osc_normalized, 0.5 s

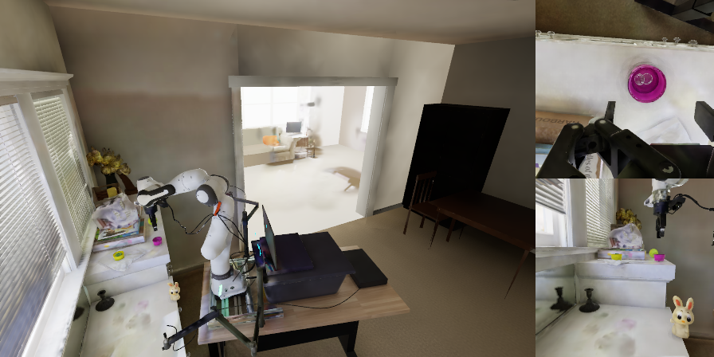R 404 -248 126, -2 -1 -100, -34 94 0, 81. Camera -70 1235 1011, -16 -91 -37, -98 18 0

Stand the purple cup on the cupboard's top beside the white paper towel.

[-0.003, 0.001, -0.002, 0.000, 0.000, 0.000, -0.83]
